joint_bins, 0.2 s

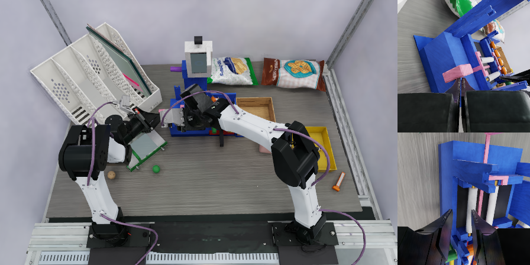R joints 46 119 97 -31 -3 -53, 381 60 119, 37 47 -80, 90 5 44, 24. L joints -1 113 34 73 37 -46, 418 180 105, 79 -61 -8, -34 -55 76, 0. Camera -140 21 964, 49 2 -87, -1 -100 -2

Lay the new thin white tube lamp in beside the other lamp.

127 132 136 123 127 130 71 128 128 128 128 128 128 0
